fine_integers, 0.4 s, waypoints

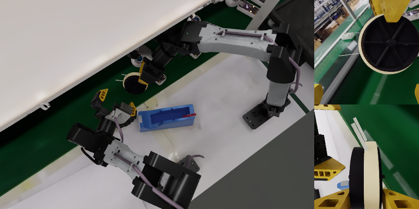R 350 131 167, 1 77 -64, 70 -47 -54, 29. L 334 240 152, 62 -76 -21, -73 -46 -50, 93. Camera 98 243 896, 19 -13 -97, -57 -82 0
34960,13135,16749,-21360,-8677,-4187,2856,33404,23962,15165,17374,-14928,18175,9325

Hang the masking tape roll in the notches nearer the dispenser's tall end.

29051,10764,17197,-22702,-10631,-3921,0,33477,24112,16134,16617,-15948,18900,9398
